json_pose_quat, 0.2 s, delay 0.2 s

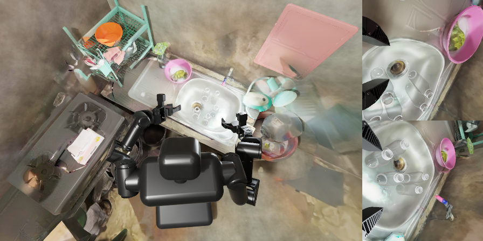R 371 -331 167, 78 24 -58, 27 -96 -4, 94. L 498 4 90, 54 -53 -66, -35 -85 40, 61. Camera -33 -3 1311, 32 -2 -95, -7 -100 -1
{"right": {"position": [0.371, -0.331, 0.167], "rotation": [0.077, -0.883, -0.113, -0.450], "gripper": 0.094}, "left": {"position": [0.498, 0.004, 0.090], "rotation": [0.256, 0.905, -0.100, 0.325], "gripper": 0.061}}

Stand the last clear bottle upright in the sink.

{"left": {"position": [0.504, 0.070, 0.095], "rotation": [0.280, 0.915, 0.025, 0.288], "gripper": 0.057}}
